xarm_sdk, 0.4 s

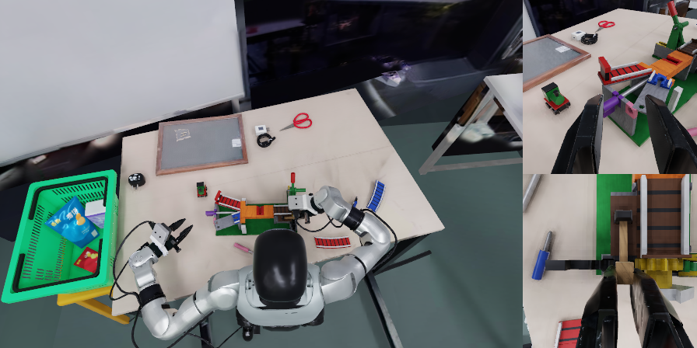R 263 -71 103, 0 49 -87, 100 1 0, 11. L 210 291 175, 74 -65 -17, -66 -75 0, 29. Camera -153 31 1095, 51 2 -86, -1 -100 -2
right.set_servo_cartesian([263.0, -71.0, 103.2, 179.9, -29.6, 90.6])
right.set_gripper_position(119)
left.set_servo_cartesian([209.7, 291.4, 174.8, 178.7, -80.4, -40.0])
left.set_gripper_position(306)

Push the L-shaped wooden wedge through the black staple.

right.set_servo_cartesian([263.0, -57.9, 102.6, 179.9, -29.5, 90.6])
right.set_gripper_position(0)
left.set_servo_cartesian([209.7, 291.5, 174.8, 178.6, -80.4, -39.9])
left.set_gripper_position(307)
